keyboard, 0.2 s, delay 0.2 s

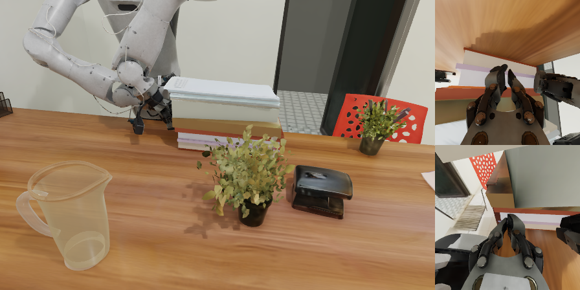R -98 444 1013, 97 24 -7, -7 0 -100, 0. L -127 446 909, 55 82 16, -36 6 93, 0. Camera 498, 2 50 87, 100 -4 0

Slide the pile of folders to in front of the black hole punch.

R> d4 s2 L> d5 s2
